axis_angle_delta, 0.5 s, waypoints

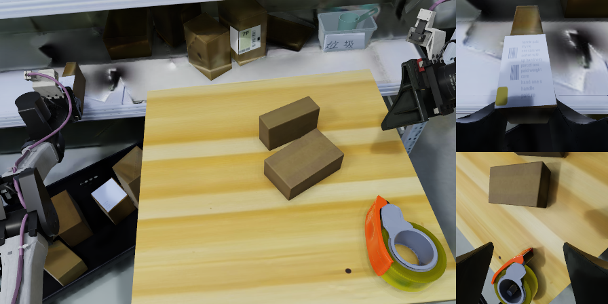R 462 -258 263, 23 71 -66, 58 -65 -49, 87. L 720 533 44, 98 11 -16, 11 -99 0, 44. Camera -2 -3 794, 59 8 -81, 5 -100 -6

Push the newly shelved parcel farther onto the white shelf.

right position: 0.0 0.0 0.0; rotation: 0.94 0.10 0.32 0.1; gripper: 8.7
left position: -0.1 -0.1 -0.2; rotation: -0.14 0.99 0.00 0.5; gripper: 7.4
